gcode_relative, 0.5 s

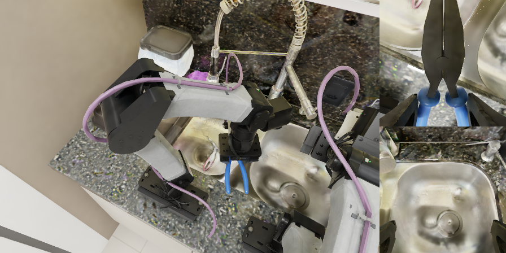R 232 -168 358, 71 0 -71, 0 -100 0, 89. L 138 35 258, 0 -1 -100, 48 -88 1, 44. Camera -200 -4 876, 51 27 -82, 47 -88 0

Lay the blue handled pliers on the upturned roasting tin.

T1 G91 G1 X0.0 Y0.0 Z0.0 A0.0 B0.0 C0.0 S89.3
T2 G91 G1 X28.2 Y63.4 Z5.2 A0.1 B0.2 C13.3 S0.0
